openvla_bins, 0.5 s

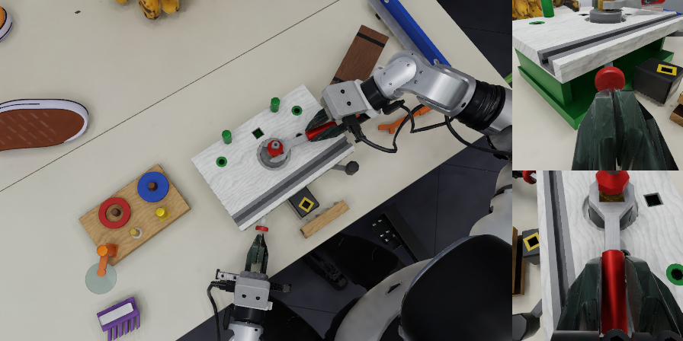R 96 -62 706, -71 46 53, -40 -89 23, 16. L 7 114 708, 15 -93 33, 99 14 -5, 0. Camera 771, 1 -25 -97

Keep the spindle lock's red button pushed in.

122 119 131 128 118 91 0 128 128 128 128 128 128 0
